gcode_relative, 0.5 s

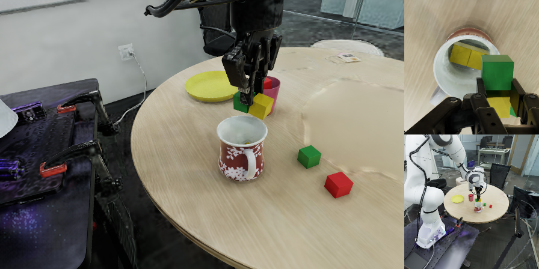R 493 -145 155, -1 -1 -100, 86 51 -1, 30. Camera 306 -496 375, 20 77 -61, 95 -31 -9

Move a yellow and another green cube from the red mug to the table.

G91 G1 X41.5 Y9.1 Z-9.4 A0.4 B-0.2 C19.5 S0.4
